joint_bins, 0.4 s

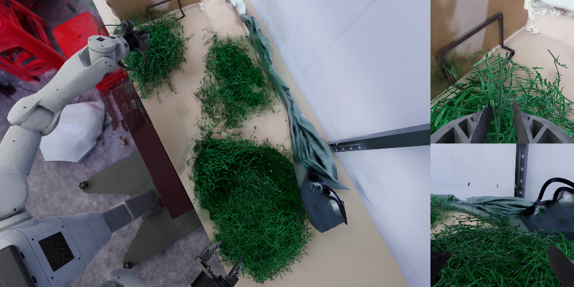R joints -93 -83 124 -128 -6 48 55, 461 -296 259, 93 27 -25, 28 -96 -1, 82. L joints 55 -35 -71 -68 -77 42 34, 585 592 166, 65 41 -64, 53 -85 0, 20. Camera 565 -10 1029, 4 7 -100, 86 -51 0

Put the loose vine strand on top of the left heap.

128 128 128 128 128 128 128 255 122 125 136 146 138 121 112 0
